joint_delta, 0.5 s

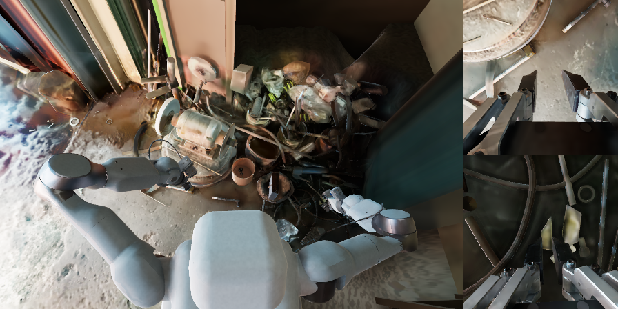R joints -21 27 -76 60 68 -5 -18, 335 -513 24, 23 13 -96, 50 -86 0, 12. L joints -47 -47 119 -111 -102 33 -10, 389 190 269, 11 -13 -99, -76 -65 0, 29. Camera 10 18 1503, 39 -3 -92, -3 -100 2

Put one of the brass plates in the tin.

R573408542728581337627488 L500500500500500500500501
